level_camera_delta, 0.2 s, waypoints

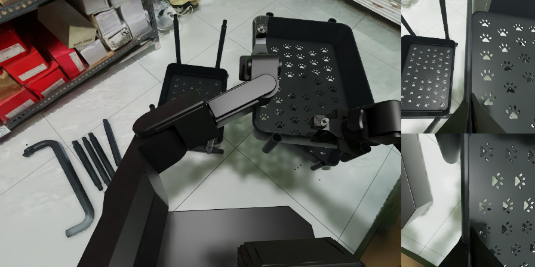R 330 481 222, -28 94 20, 12 -17 98, 3. L 190 474 458, 17 72 67, 98 -14 -10, 3. Camera 951, 4 90 43, 100 -4 0

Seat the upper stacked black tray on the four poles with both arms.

R491500504500499501497 L492500503500501500497
